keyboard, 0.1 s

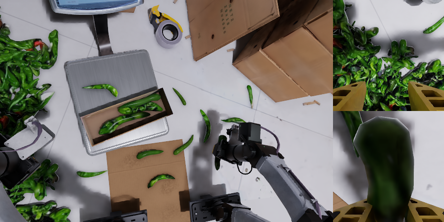R 424 768 -73, -1 100 -6, 93 -1 -37, 24. L -215 585 -55, -1 100 -1, 73 0 -68, 43. Camera 851, 25 96 11, 97 -25 0

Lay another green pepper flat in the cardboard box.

R> a6 r5 w2 q4 x5
